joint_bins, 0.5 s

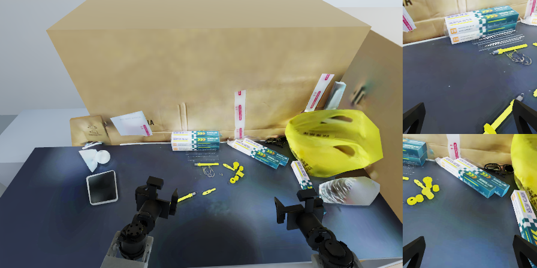R joints 28 -10 -1 125 -1 -29 4, 460 -235 127, 92 8 -39, 13 -99 10, 89. L joints -22 10 -4 -120 1 31 6, 497 188 114, 90 -18 -41, -22 -97 -7, 89. Torso joints -310. Base. Camera 159 60 742, 69 0 -72, 0 -100 1

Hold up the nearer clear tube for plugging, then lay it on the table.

114 105 135 120 137 122 142 253 165 150 106 151 120 135 154 251 128 128 128 128
